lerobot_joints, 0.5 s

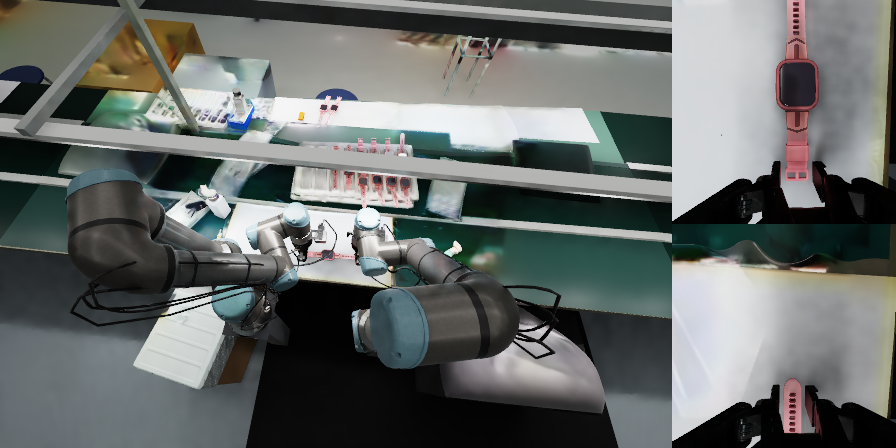R joints 102 -96 149 -143 -90 -80, 259 -88 16, 1 1 -100, -100 -4 -1, 30. L joints 31 -102 153 -141 -90 -152, 249 123 17, 1 0 -100, -100 -5 -1, 36. Camera -159 -21 1058, 47 3 -88, 10 -99 2
{"right_j1.pos": 102.2, "right_j2.pos": -96.5, "right_j3.pos": 149.0, "right_j4.pos": -143.0, "right_j5.pos": -90.0, "right_j6.pos": -80.1, "right_grip.pos": 34, "left_j1.pos": 30.8, "left_j2.pos": -102.2, "left_j3.pos": 152.6, "left_j4.pos": -140.8, "left_j5.pos": -89.9, "left_j6.pos": -151.8, "left_grip.pos": 41}

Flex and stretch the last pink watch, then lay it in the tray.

{"right_j1.pos": 102.0, "right_j2.pos": -96.2, "right_j3.pos": 149.2, "right_j4.pos": -143.5, "right_j5.pos": -90.0, "right_j6.pos": -80.2, "right_grip.pos": 34, "left_j1.pos": 30.6, "left_j2.pos": -101.8, "left_j3.pos": 152.9, "left_j4.pos": -141.3, "left_j5.pos": -89.9, "left_j6.pos": -152.0, "left_grip.pos": 41}
